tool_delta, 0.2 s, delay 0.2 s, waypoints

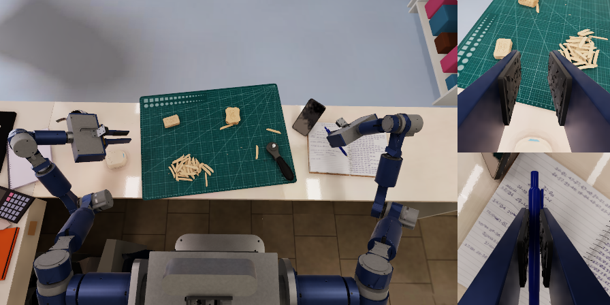R 415 1045 453, -18 94 29, 86 1 51, 7. L -344 959 404, 74 61 27, 35 0 -94, 22. Camera 1127, 1 94 34, 100 -2 0

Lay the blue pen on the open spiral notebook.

R478505540499499499493 L496500498500500500498
